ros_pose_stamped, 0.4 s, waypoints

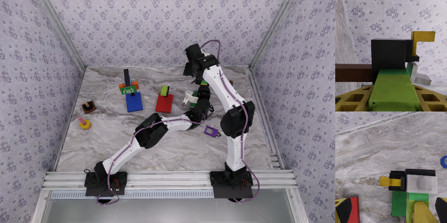R 479 -159 231, 57 -16 -80, -29 -96 -2, 87. L 457 -195 153, 99 -14 4, -4 3 100, 31. Camera -169 -1 957, 50 0 -86, 0 -100 -1
right_pose: {position: {x: 0.4792, y: -0.1593, z: 0.2312}, orientation: {x: 0.939, y: -0.145, z: 0.311, w: 0.035}}
right_gripper: {position: 0.0871}
left_pose: {position: {x: 0.4570, y: -0.1950, z: 0.1533}, orientation: {x: 0.517, y: 0.461, z: 0.466, w: 0.551}}
left_gripper: {position: 0.0311}

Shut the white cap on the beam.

right_pose: {position: {x: 0.4790, y: -0.1627, z: 0.2209}, orientation: {x: 0.943, y: -0.136, z: 0.300, w: 0.045}}
right_gripper: {position: 0.0880}
left_pose: {position: {x: 0.4566, y: -0.1954, z: 0.1534}, orientation: {x: 0.517, y: 0.461, z: 0.465, w: 0.551}}
left_gripper: {position: 0.0199}
